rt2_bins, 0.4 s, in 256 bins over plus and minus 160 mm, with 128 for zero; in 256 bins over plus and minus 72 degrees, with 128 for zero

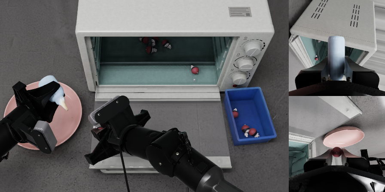R 332 74 134, 46 60 -65, -70 70 15, 19. L 405 174 178, 79 -60 -13, 22 8 97, 25. Camera -2 -10 894, 48 -1 -87, -1 -100 1

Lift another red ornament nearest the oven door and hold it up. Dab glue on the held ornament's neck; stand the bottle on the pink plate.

0 120 138 131 130 125 133 219 120 108 153 177 83 110 198
